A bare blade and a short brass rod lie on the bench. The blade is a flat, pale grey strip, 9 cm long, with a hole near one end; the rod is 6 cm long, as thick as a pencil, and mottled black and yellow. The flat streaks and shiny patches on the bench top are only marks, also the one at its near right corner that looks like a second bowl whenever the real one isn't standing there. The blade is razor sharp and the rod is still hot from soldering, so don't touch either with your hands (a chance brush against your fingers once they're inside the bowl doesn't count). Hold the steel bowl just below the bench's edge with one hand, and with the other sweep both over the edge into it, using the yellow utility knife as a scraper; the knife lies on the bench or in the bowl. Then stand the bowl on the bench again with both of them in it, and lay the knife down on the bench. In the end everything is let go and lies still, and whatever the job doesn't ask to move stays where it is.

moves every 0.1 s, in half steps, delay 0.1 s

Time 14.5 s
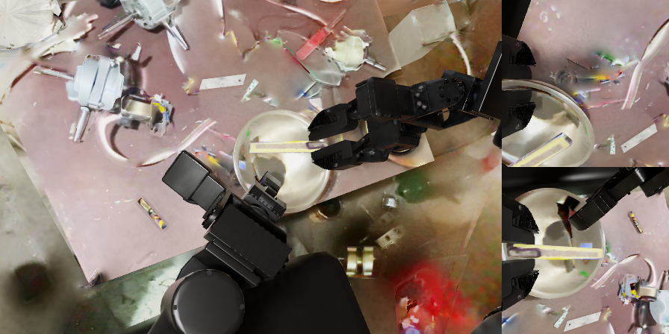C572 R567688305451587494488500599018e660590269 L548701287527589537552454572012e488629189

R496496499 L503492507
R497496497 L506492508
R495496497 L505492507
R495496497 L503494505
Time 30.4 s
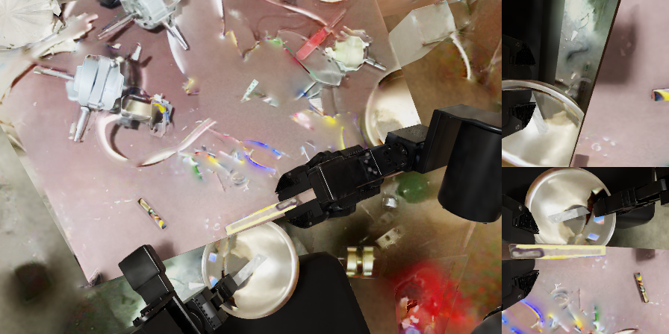C572 R557703283458589480459501591018e651604264 L534724249538588527571453553012e467620174

R397498538502484500490 L408500464
R387500536502484500490 L421500470
R391502538502484500490 L438500475
R391502537502484500490 L468498488
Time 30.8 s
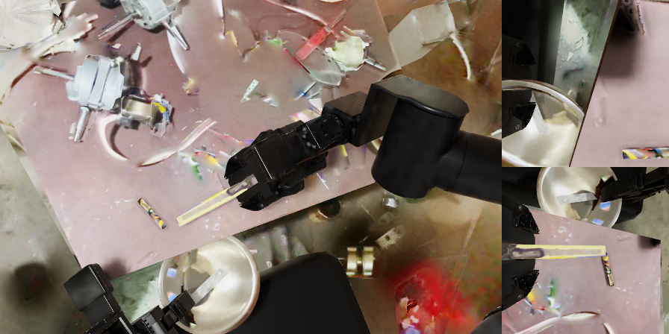C572 R536703289460588476449501586018e633613271 L517725243537589527571454553012e457614170

R395504539502484498490 L481500494e498494489
R406512534502486498490 L494500499e504500493
R419520533502488498490 L498500500
R449522525500492498490
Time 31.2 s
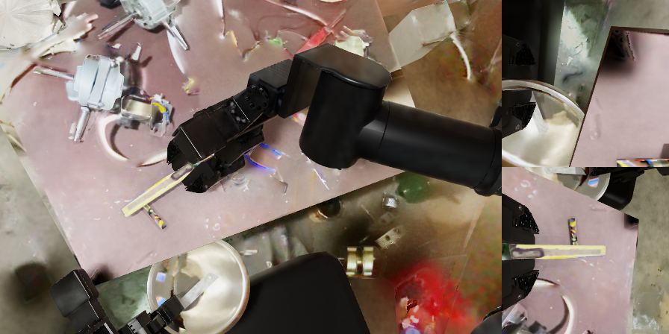C572 R515704294462588472439500580018e612616278 L514725241538589527571454553012e456612169

R466518521500494498490
R489514514
R495504505
hold
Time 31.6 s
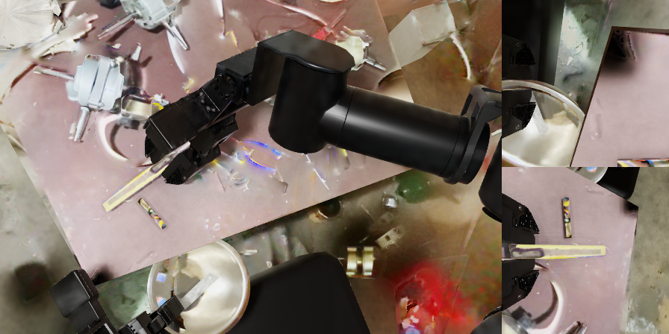C572 R509707297464589470436500577018e602616280 L514725241538589527571454553012e456612169

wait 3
R502512502
R502522502
R504520499
R505512495
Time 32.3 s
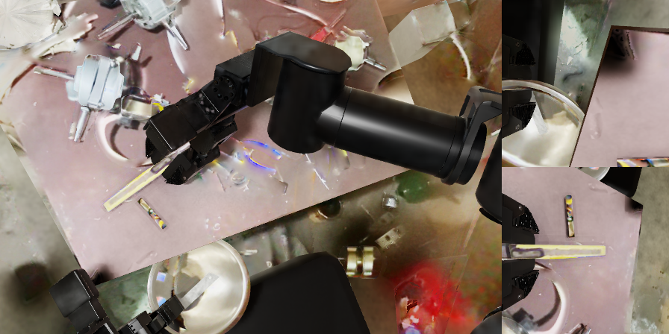C572 R509709297465589470436500577018e602616280 L514725241538589527571454553012e456612169

R511506486
R519506478
R529504470
R533502464
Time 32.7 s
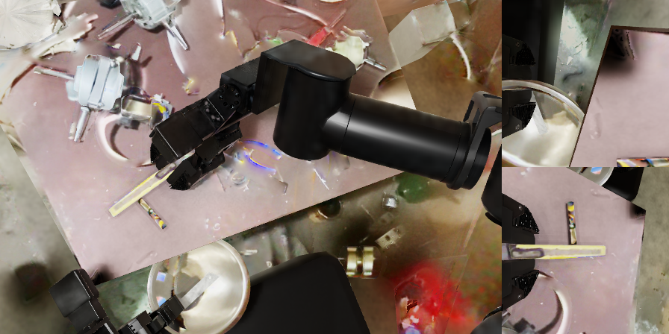C572 R512710295464589471437500577018e604617279 L514725241538589527571454553012e456612169

R534502459
R535500457
R535500457
R537500457
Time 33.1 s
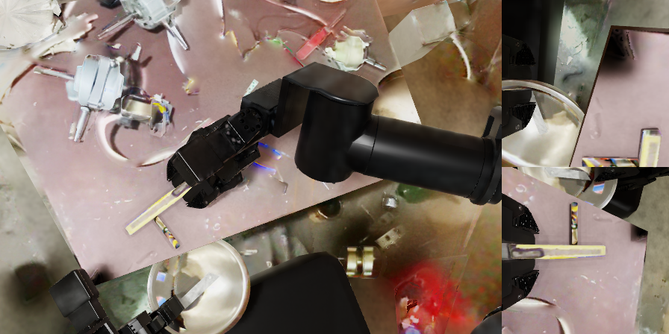C572 R519710287465589471437500577018e613618276 L514725241538589527571454553012e456612169

R537500457
R537500457
R521500472
R518500475
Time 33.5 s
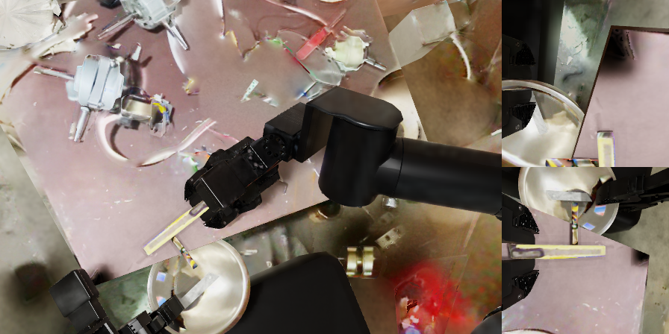C572 R526711280465589470437501577018e621618273 L514725241538589527571454553012e456612169

R519498478
R519500478
R509494486
R506488491
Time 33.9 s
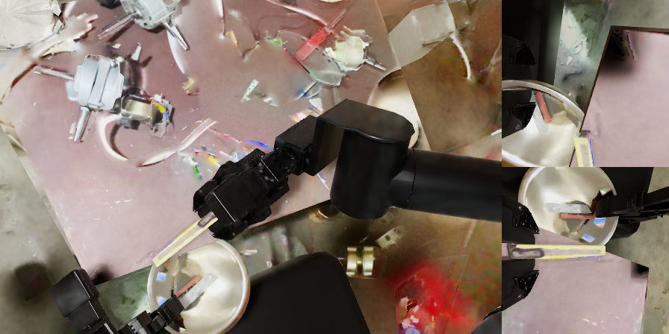C572 R529710276465589470437501577018e625617271 L514725241538589527571454553012e456612169

R502474498
R499462506
R496472507
R496488507
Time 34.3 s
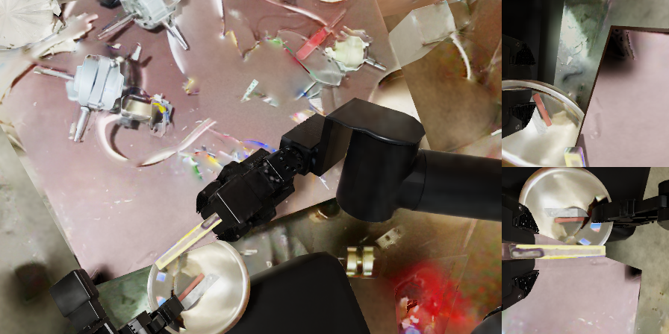C572 R529705275465589470436501577018e627616271 L514725241538589527571454553012e456612168

hold
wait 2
R509500506502502500490 L502500490
R516500510 L504500482
R531502517500508500490 L508502465
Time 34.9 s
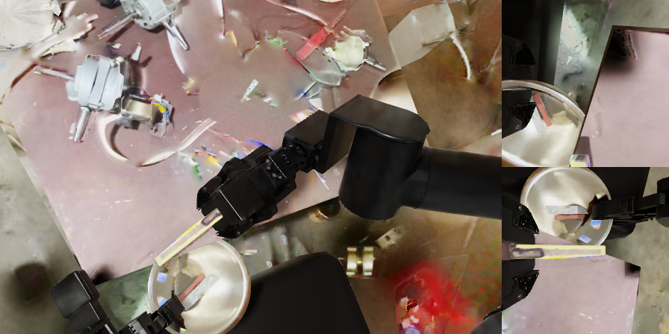C572 R530704277464589471437500578018e629616271 L514724241538588527571453553012e456612168

R540500522500512502490 L511502453
R553500527500514500490 L513488443
R557500528500514500490 L513474445
R558500532500514500490 L504450466
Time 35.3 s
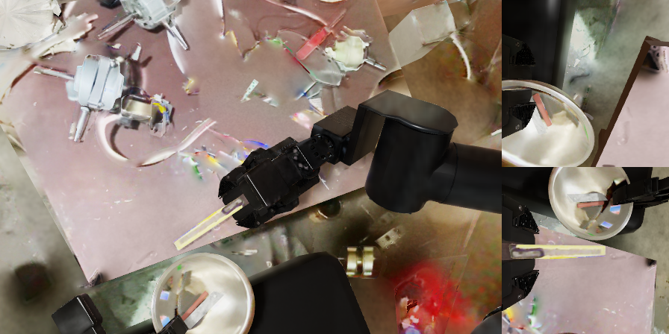C572 R539705282462589474444500583018e636613270 L516723232538588528571453553012e455608163

R558500532500514500490 L493432484
R558498532500514500490 L482422514
R560500532500514500490 L477422530
R558504532500516500490 L470428551
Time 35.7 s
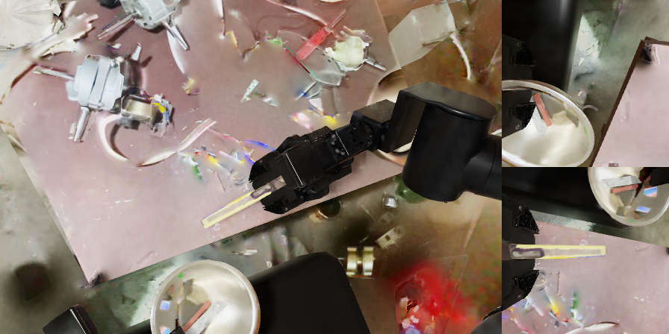C572 R551704289460589478452500588018e644608269 L515709231538589527571454553012e449601160

R558508532500516500490 L465434562e478486515
R551520526500512500490 L456460582e492510527
R544526522500512500490 L453482596
R528526511498508500490 L449494607
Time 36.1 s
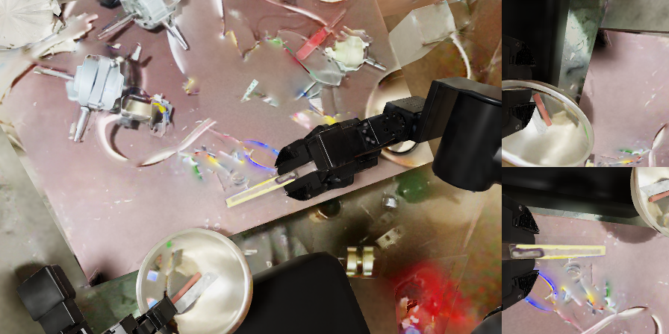C572 R561706295457589483461499592018e650604268 L508699243538589526571454553012e445600164

R517524506 L450496610
R506516501 L454500602
R502510500 L458502595
R500504502500500500514 L471514573
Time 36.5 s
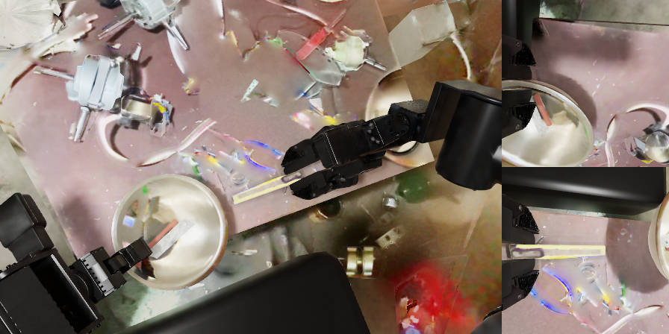C572 R564710296457589483463500593018e650604267 L499699263538589527571454553012e446606176

L478522559
R498500500502500500513 L488526532
R500502500500500500507 L493522521
R500498498 L499516506
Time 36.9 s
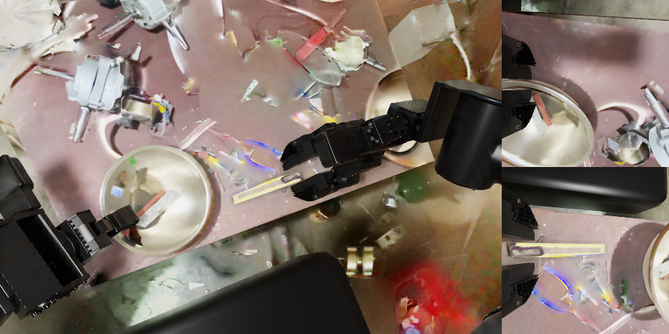C572 R564710296457589483463500593029e650604267 L494703273537589528571454553012e447610185

R500496498 L502512502
R500480500 L500506498
R504468501
R513458507502500500509
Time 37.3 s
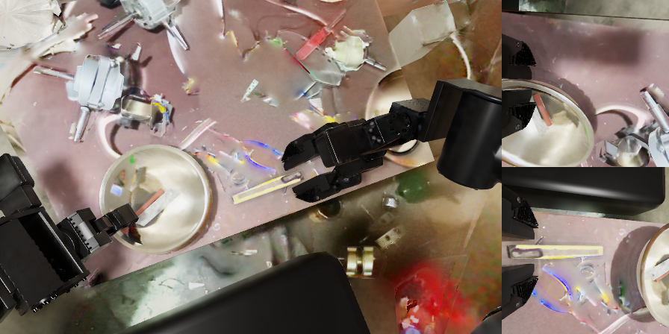C572 R564708296457589483463500593031e651603267 L494705274537589527571454553012e448611186

R521456509502500500509
R522464509500500500512
R521472507500500500508
R512486503500500500505e510492492
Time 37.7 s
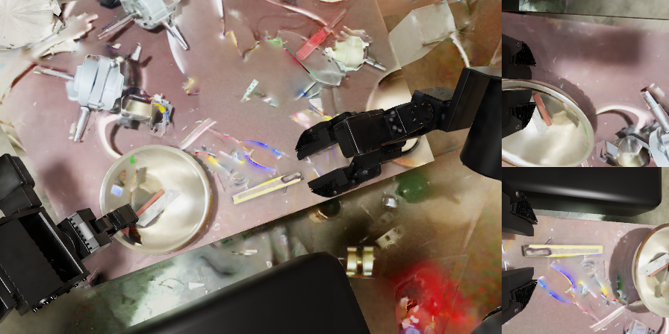C572 R568701298457589483463500593041e655598268 L494705274538589527571454553012e448611186

R502494500e504502491
R497498497
hold
L500502500500500500521
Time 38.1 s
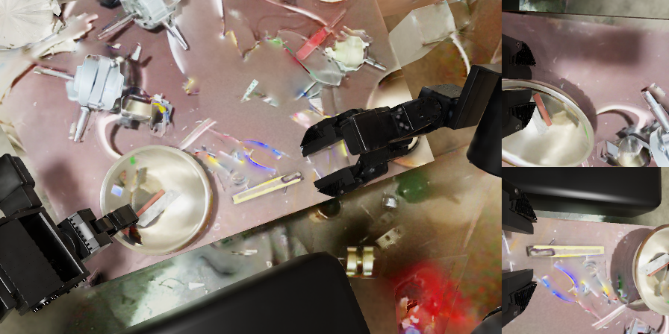C572 R569699298457589483463500593044e656597267 L494705274538589527571454553012e448611186

L500502500500500500521
L498500500500500500518
L496496499500500500508
L491484496
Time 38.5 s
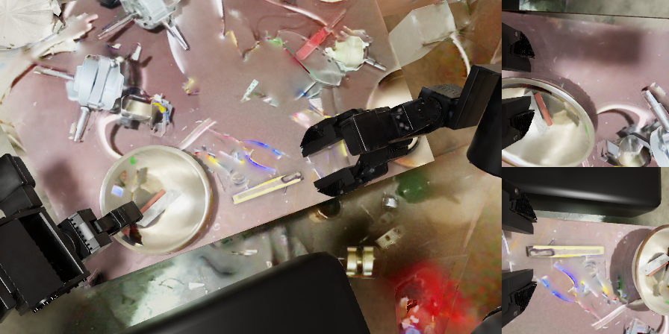C572 R569699298457589483463500593044e656597267 L494705274538588527571453553031e448611186

L488470491
L481460485
L479452483
L480458487500500500505
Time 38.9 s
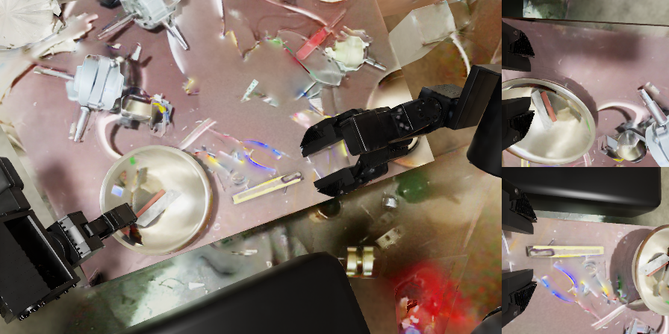C572 R569699298457589483463500593044e656597267 L492698272538588527571453552032e445607183

L484466490500500500505
L491484494
L497496497
hold
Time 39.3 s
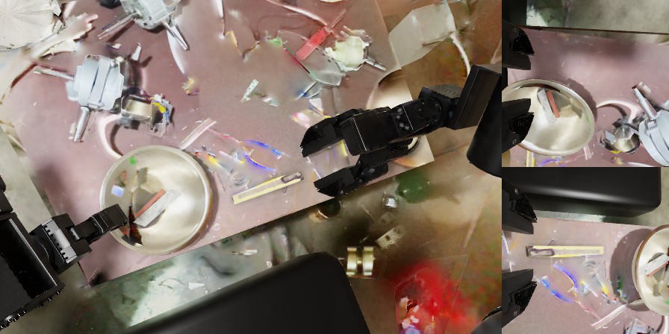C572 R569699298457589483463500593044e656597267 L489693270538588527571453552036e442604181

hold
hold
hold
hold
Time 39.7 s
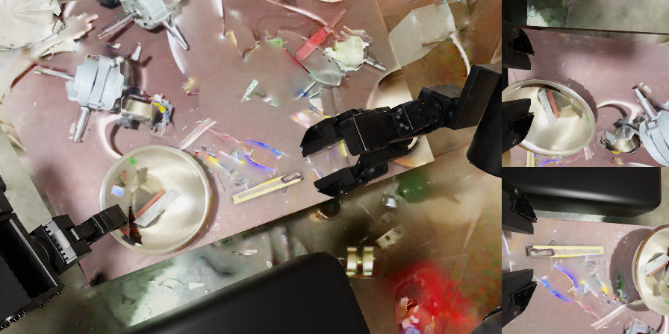C572 R569699298457589483463500593044e656597267 L489693270538588527571453552036e442604181

hold
hold
hold
hold
